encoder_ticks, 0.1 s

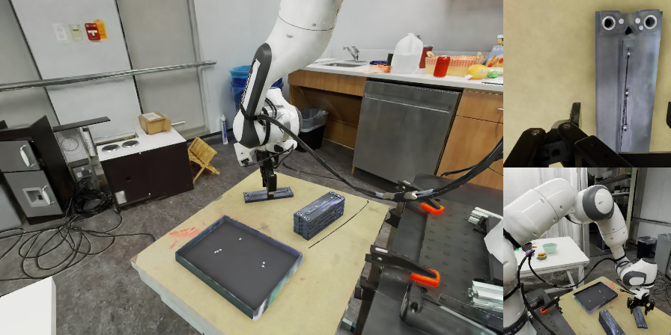R joints 2 58 -13 -102 31 156 102, 593 -137 -95, 0 0 -100, 71 -70 0, 78. Camera 180 489 398, 54 -70 -47, -81 -59 -4
2074,2708,1896,890,2396,3824,3207,78

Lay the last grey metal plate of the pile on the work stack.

2071,2716,1898,897,2396,3826,3205,78
